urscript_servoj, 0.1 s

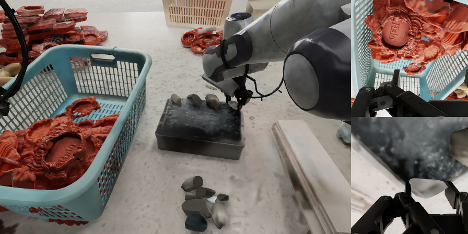R joints 24 39 -19 -92 3 134 61, 708 -225 98, 9 -15 -99, 82 58 -1, 51. L joints 3 -63 8 -160 5 125 4, 344 366 390, 47 1 -88, -2 100 0, 88. Camera -4 36 672, 75 -4 -66, -5 -100 0
servoj([0.4273, 0.6814, -0.3300, -1.6133, 0.0610, 2.3374, 1.0718]) # right
rq_move(107) # right
servoj([0.0481, -1.1066, 0.1322, -2.7985, 0.0842, 2.1852, 0.0730]) # left
rq_move(0) # left

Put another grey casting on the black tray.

servoj([0.4307, 0.6757, -0.3311, -1.6203, 0.0584, 2.3367, 1.0742]) # right
rq_move(205) # right
